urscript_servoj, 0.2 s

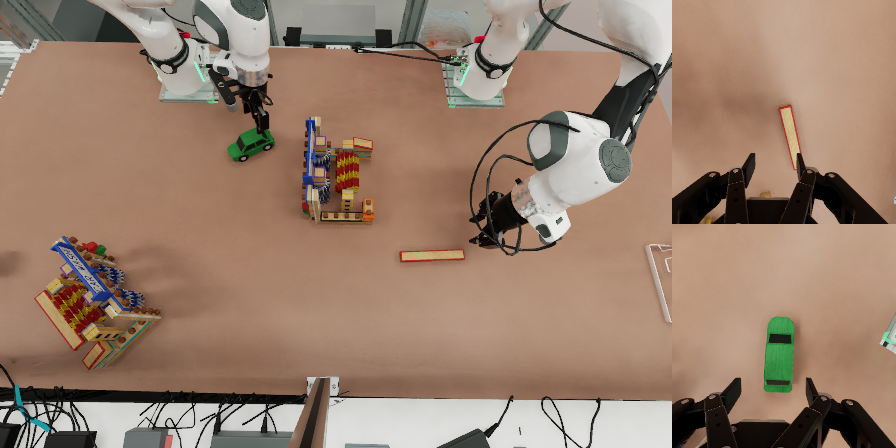R joints -3 -12 60 -153 -1 141 114, 246 -230 131, 9 -20 -97, -85 -53 3, 81. L joints 15 19 -25 -119 -10 140 -82, 589 381 156, 4 -23 -97, 98 -18 8, 57. Camera 839 24 935, -32 0 -95, -1 100 0
servoj([-0.0476, -0.2167, 1.0512, -2.6764, -0.0096, 2.4530, 1.9897]) # right
rq_move(19) # right
servoj([0.2555, 0.3255, -0.4343, -2.0844, -0.1777, 2.4438, -1.4285]) # left
rq_move(91) # left

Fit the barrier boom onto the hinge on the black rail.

servoj([-0.1419, -0.1902, 1.1476, -2.7158, -0.1088, 2.5182, 2.1284]) # right
rq_move(18) # right
servoj([0.2360, 0.4337, -0.3945, -2.0301, -0.1590, 2.4824, -1.5022]) # left
rq_move(90) # left
